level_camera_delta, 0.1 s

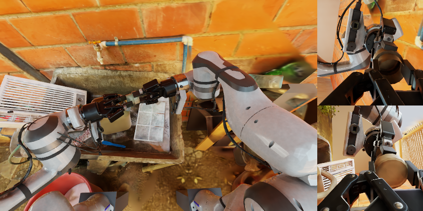R -68 484 283, -93 1 -38, -2 -100 4, 51. L -97 488 274, 92 -1 39, -38 26 89, 41. Camera 950, 4 89 46, 100 -5 0

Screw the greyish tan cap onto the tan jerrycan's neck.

R500500500500500500460 L500500500500500500519
